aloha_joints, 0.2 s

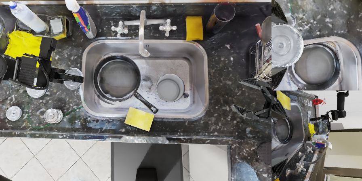R joints 23 -44 -41 -114 -49 20 77, 370 -311 359, 38 92 -10, 92 -38 0, 85. L joints -109 62 -106 -82 146 78 38, 442 310 236, 8 -23 -97, -17 -96 21, 93. Camera 291 -3 1017, 13 6 -99, 0 -100 -6
[-1.896, 1.080, -1.843, -1.431, 2.551, 1.354, 0.659, 0.87, 0.407, -0.765, -0.719, -1.996, -0.856, 0.342, 1.351, 0.79]

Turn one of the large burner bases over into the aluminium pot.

[-1.915, 1.098, -1.873, -1.470, 2.578, 1.309, 0.552, 0.49, 0.360, -0.746, -0.608, -1.997, -0.856, 0.299, 1.341, 0.79]
